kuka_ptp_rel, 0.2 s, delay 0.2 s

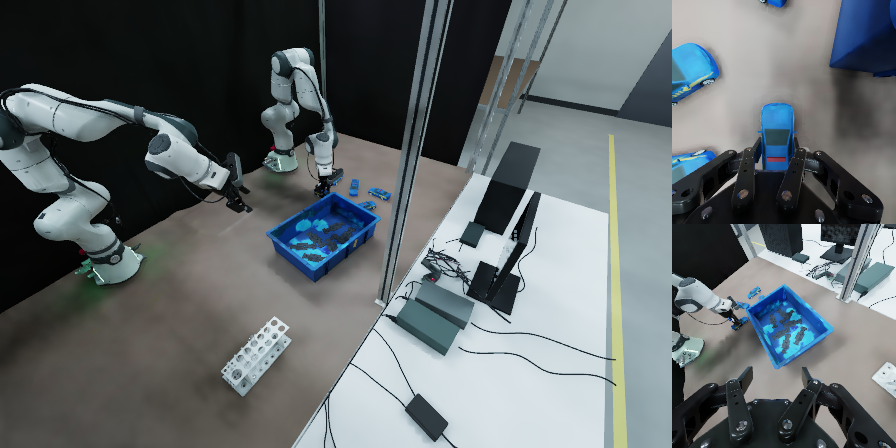R joints 27 -9 6 -127 37 140 -39, 477 -149 372, 15 55 -82, 74 -62 -27, 79. L joints -1 12 -11 -156 13 168 -24, 382 428 20, 0 0 -100, -2 -100 0, 50. Camera 1220 -664 1020, -43 61 -67, 82 58 0

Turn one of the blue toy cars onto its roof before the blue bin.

R: PTP_REL {A1 2.49, A2 2.53, A3 0.84, A4 0.80, A5 8.50, A6 3.24, A7 -9.91}
R: GRIP(78.1)
L: PTP_REL {A1 0.63, A2 -8.35, A3 -3.43, A4 0.50, A5 -20.85, A6 -8.13, A7 7.27}
L: GRIP(9.8)
